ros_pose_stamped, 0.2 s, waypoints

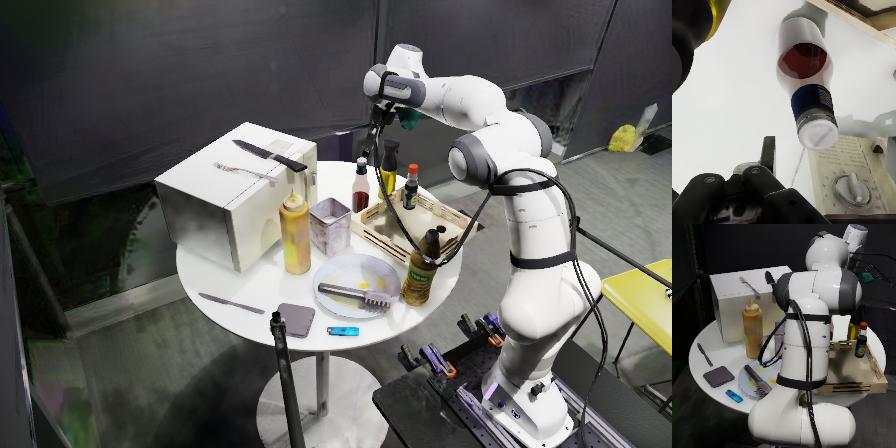R 744 -42 244, 19 20 -96, -65 76 3, 68. Camera -372 732 1031, 67 -39 -63, -50 -86 0
pose: {position: {x: 0.7437, y: -0.0421, z: 0.2443}, orientation: {x: -0.344, y: 0.929, z: 0.063, w: 0.123}}
gripper: {position: 0.0684}

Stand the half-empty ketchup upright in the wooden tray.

pose: {position: {x: 0.7567, y: -0.0402, z: 0.2315}, orientation: {x: -0.337, y: 0.932, z: 0.045, w: 0.122}}
gripper: {position: 0.0681}
